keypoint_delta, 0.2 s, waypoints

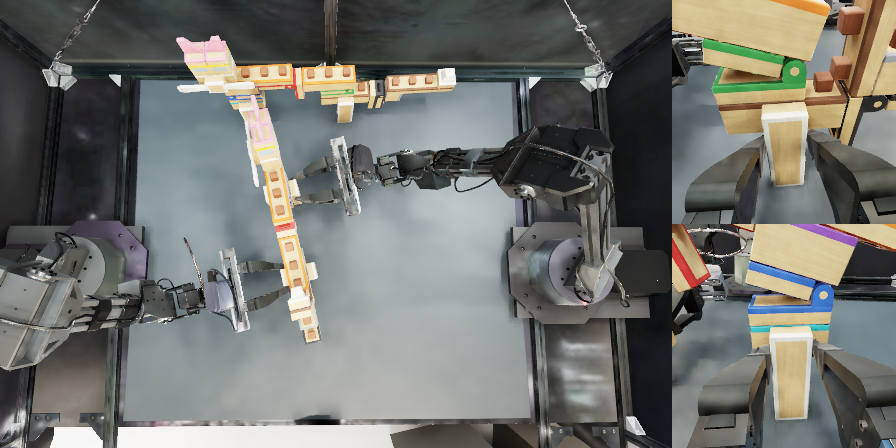R -60 771 157, -97 -1 -22, -22 0 98, 31. L -87 785 -13, 95 18 23, 23 2 -97, 31. Camera 850, 2 99 11, 100 -2 0

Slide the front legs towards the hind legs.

R499499482497499519509500459 L498500511492497539505499478
